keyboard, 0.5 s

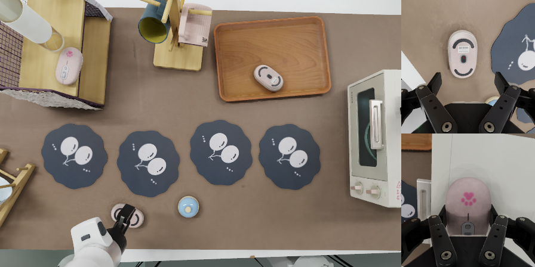R 545 629 105, 1 100 0, 99 -1 12, 60. L -204 777 -208, 6 99 15, 37 -17 91, 88. Camera 851, 1 100 7, 100 -1 0

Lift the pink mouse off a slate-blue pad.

R> a118 r21 s42 q39 x41 L> a1 r1
